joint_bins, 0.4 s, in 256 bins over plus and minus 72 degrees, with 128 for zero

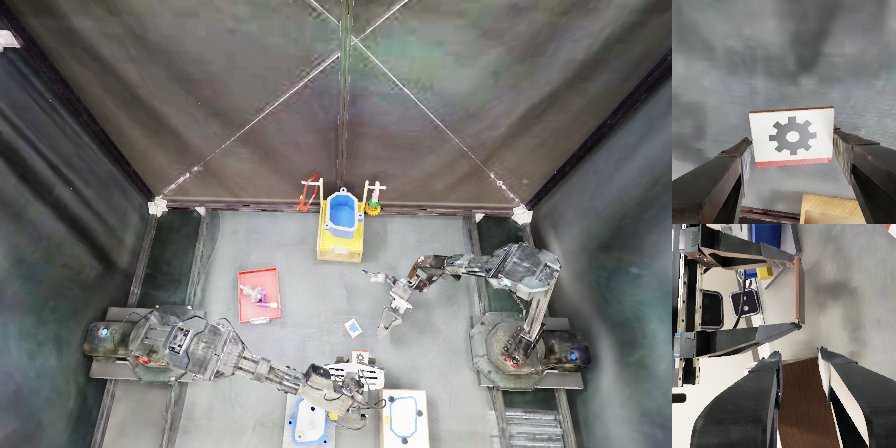R joints -40 19 41 -101 -73 115, 29 -111 79, -74 58 -34, 30 -15 -94, 18. L joints -16 37 -10 36 64 57, -33 -57 54, 47 -22 -85, 6 97 -22, 43. Camera -167 16 1135, 44 0 -90, 2 -100 1

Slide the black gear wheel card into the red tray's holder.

128 128 128 128 128 128 59 128 128 127 128 129 128 99
